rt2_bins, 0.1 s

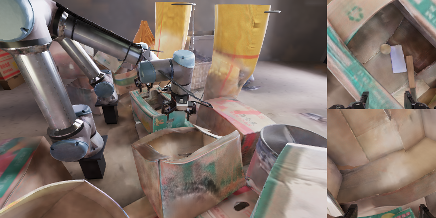R 448 -260 361, 1 20 -98, -100 9 1, 88. L 285 180 300, 0 0 -100, 93 -36 0, 54. Camera 328 -871 803, 7 85 -53, 100 -9 0

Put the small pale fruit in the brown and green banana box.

1 128 128 128 128 128 128 0 128 128 128 128 128 128 99
